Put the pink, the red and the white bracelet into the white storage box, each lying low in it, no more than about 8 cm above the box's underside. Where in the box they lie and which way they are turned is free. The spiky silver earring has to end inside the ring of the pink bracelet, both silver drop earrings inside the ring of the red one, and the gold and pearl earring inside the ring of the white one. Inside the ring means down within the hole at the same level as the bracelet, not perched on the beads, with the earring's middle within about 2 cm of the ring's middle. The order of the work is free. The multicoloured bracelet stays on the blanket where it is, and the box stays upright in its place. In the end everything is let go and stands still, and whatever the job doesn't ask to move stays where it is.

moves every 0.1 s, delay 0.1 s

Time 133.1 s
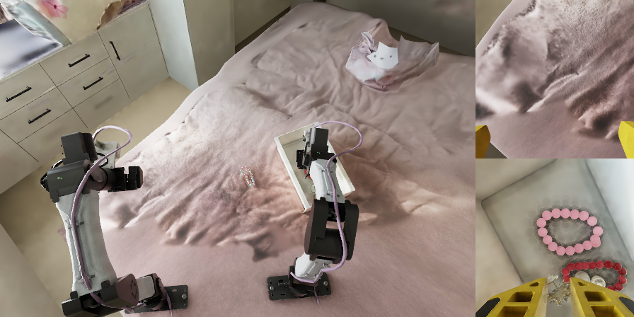C557 R558722391509583555599497490016 L408676345494588547600501510094

R510505524502498497500
R509504520502499497500
R506503517503499498500
R505500515504499498500
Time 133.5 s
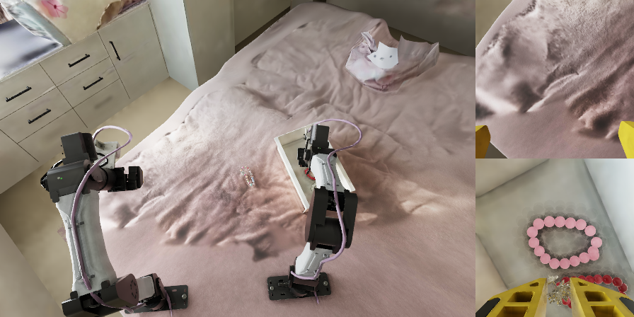C557 R560726395509585553599496491016 L408676345494588547600501510094

R504500514504499498500
R504500515504499498500
R504500515503499498500
R504500515503499498500
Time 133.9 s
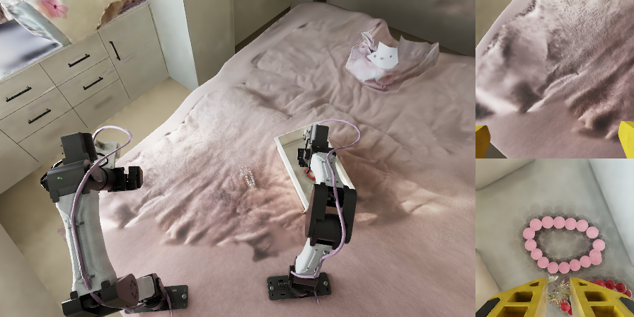C557 R560728396509586551599495491016 L408676345494588547600501510094

R504499513504500498500
R503497510504500498500
R503495509504500498500
R503495510505500498500
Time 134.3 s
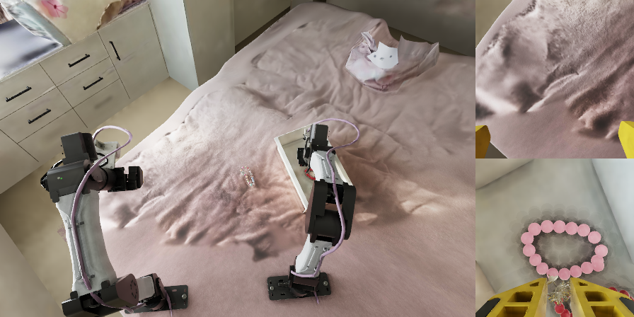C557 R561730397508586550600495491016 L408676345494588547600501510094

R503494510505500498500
R503495509504500498500
R503495508504500499500
R502496506
R502497504
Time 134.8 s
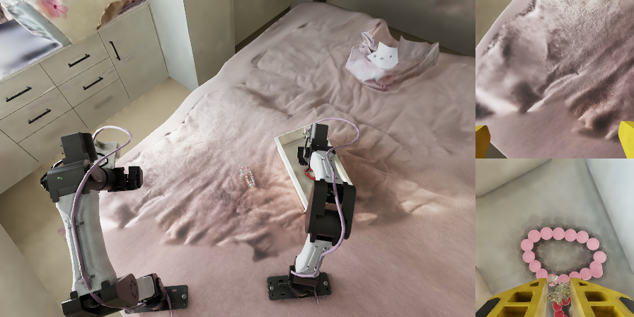C557 R561729399509585552599495491016 L408676345494588547600501510094

R501498502
hold
hold
hold
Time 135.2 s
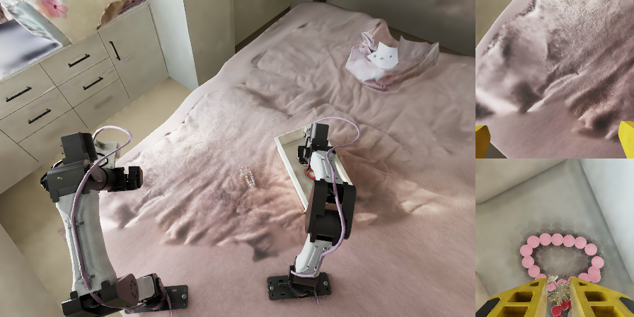C557 R561729400509584554599495491016 L408676345494588547600501510094

hold
R501508498497500500500
R503515498496500500500
R503518497495500501500
R502518498495500501500
R501514501497500501500
R500511503
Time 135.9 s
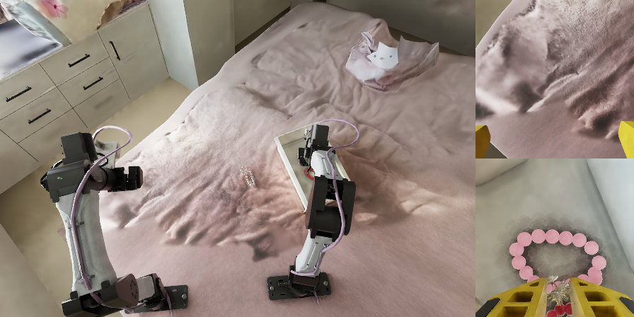C557 R563733400509586550599494491016 L408676345494588547600501510094

R500508503498500500500
R500507504
R500507504498500501500
R500509503
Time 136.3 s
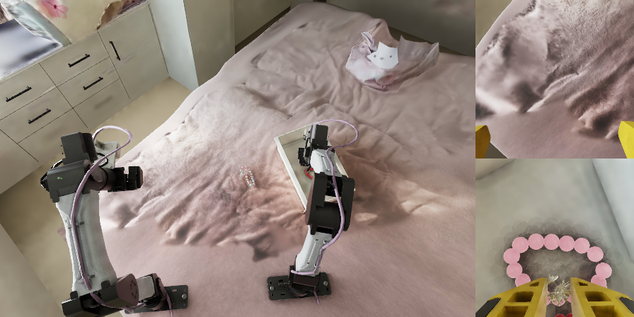C557 R563736401509587549599494491016 L408676345494588547600501510094

R499508501
R498506499
R498503498
R498502498
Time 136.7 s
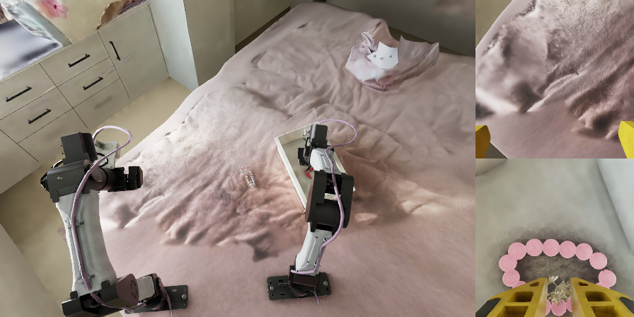C557 R563737402509587548599495491016 L408676345494588547600501510094

R498502498
R499502498
R499502498
R499502498
R499502499
R499502498
R499502498
R499502498
R499502498
R499502498
R499502498499500500514
R499502498499500500507
R499502498
R499502499
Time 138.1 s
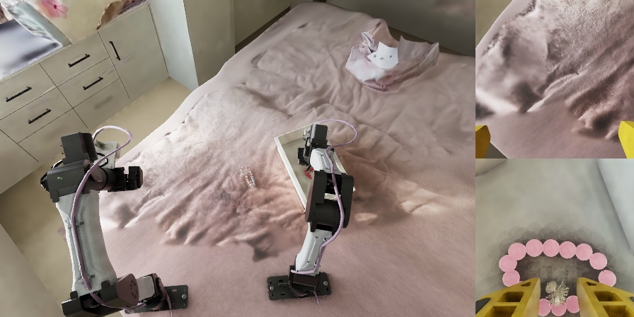C557 R563737402509587548599495491025 L408676345494588547600501510094

R500502498
R500502499
hold
R498492494501499500500
R498482489503500499500
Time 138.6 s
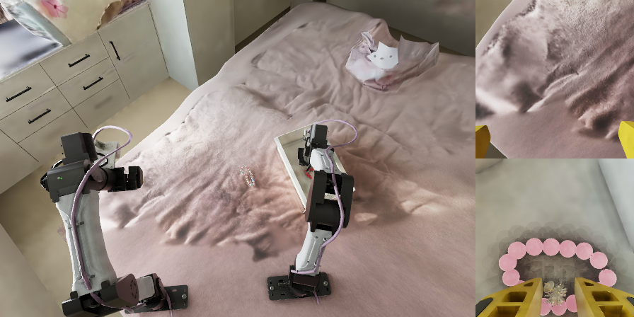C557 R563738401509587548599495491024 L408676345494588547600501510094

R498471482501497500500
R499457480501494501500
R502450478500492502500
R503452474498491503500
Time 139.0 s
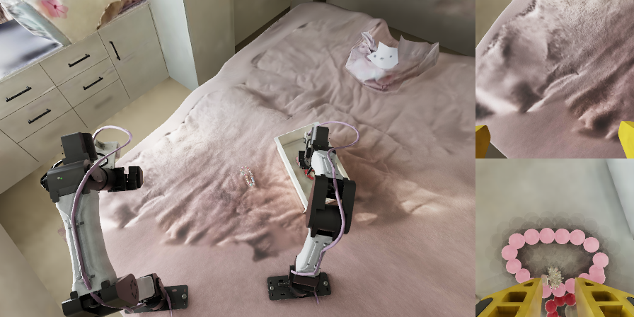C557 R563733394507589544600496494024 L408676345494588547600501510094

R502454471496490504500
R500456469495489505500
R500458467499490502500
R499459465502490499500
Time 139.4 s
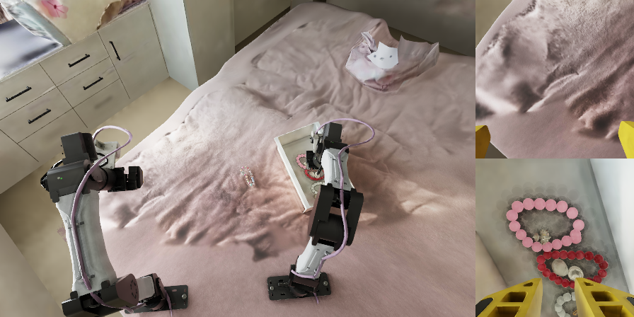C557 R566725387502592540600498500024 L408676345494588547600501510094

R499460464506490496500
R500464463507491494500
R501470466508494494500
R501473471508496495500
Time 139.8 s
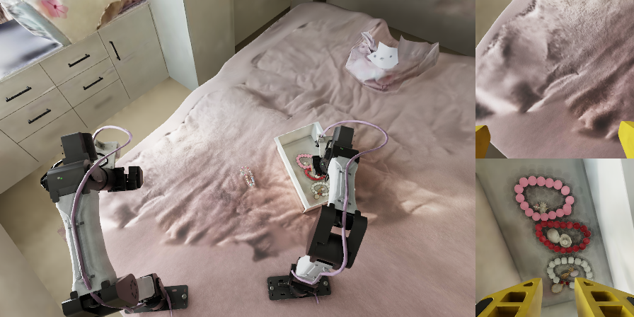C557 R567713375503590544600494506024 L408676345494588547600501510094

R500480482506497497500
R499485492505497498500
R498491498503497499500
R497493498503498500500
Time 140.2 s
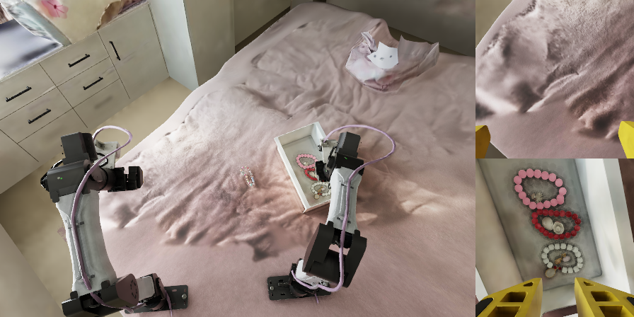C557 R568710371505588547599491507024 L408676345494588547600501510094

R497493499503498500500
R497493499503498500500
R498492500503498500500
R499493500
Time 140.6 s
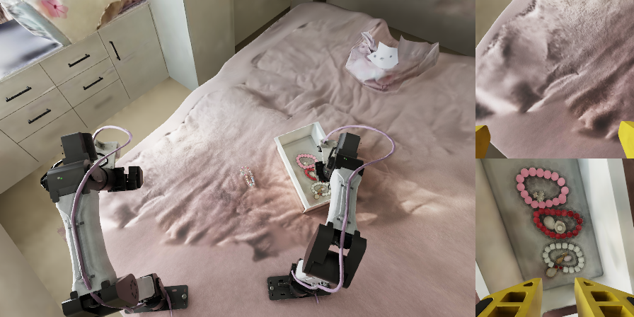C557 R568710370504588547599491508024 L408676345494588547600501510094

R500496500
hold
hold
hold
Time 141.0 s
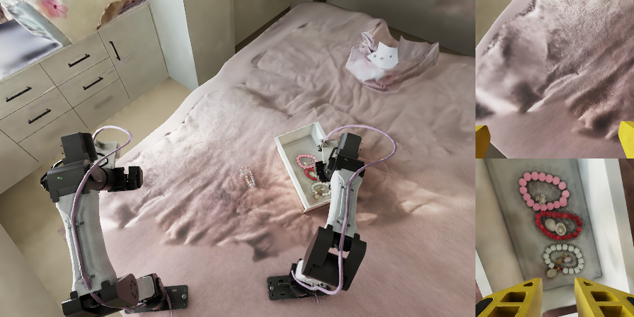C557 R567709370504587549599491509024 L408676345494588547600501510094

hold
hold
hold
hold
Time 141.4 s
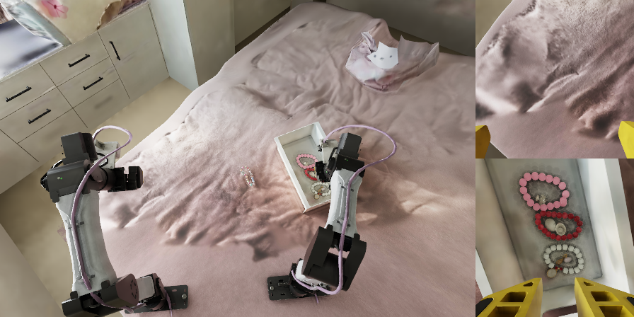C557 R567709370504587549599491509024 L408676345494588547600501510094

hold
hold
hold
hold
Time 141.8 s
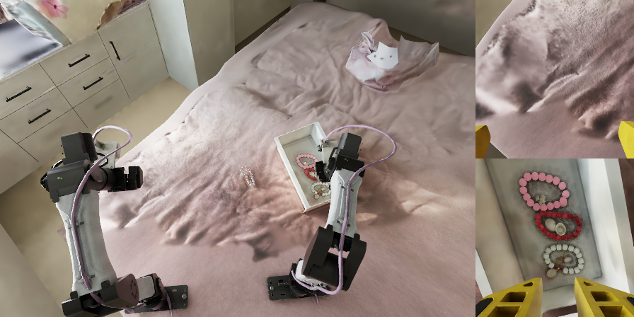C557 R567709370504587549599491509024 L408676345494588547600501510094

hold
hold
hold
hold
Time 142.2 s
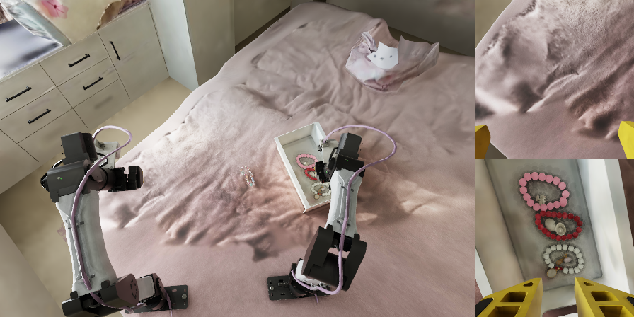C557 R567709370504587549599491509024 L408676345494588547600501510094

done
